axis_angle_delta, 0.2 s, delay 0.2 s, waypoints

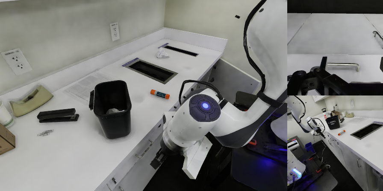R 467 339 -48, 25 -6 -97, 21 98 -1, 88. Camera 398 609 502, 36 -67 -65, -89 -46 -1

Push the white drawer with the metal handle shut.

done
